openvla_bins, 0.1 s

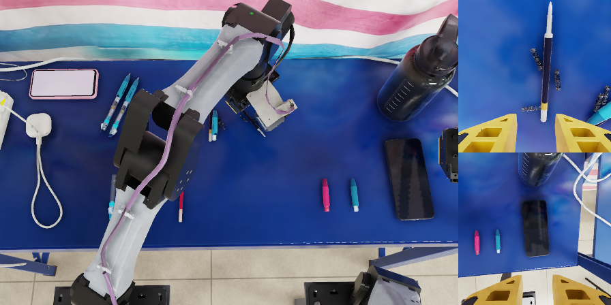R 315 -6 593, 14 -10 99, 99 -2 -14, 18. L 35 -107 889, -1 33 95, -78 59 -21, 24. Camera 847, 1 -33 -94

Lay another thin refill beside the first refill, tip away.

128 128 128 128 128 128 46 128 128 130 128 128 128 67
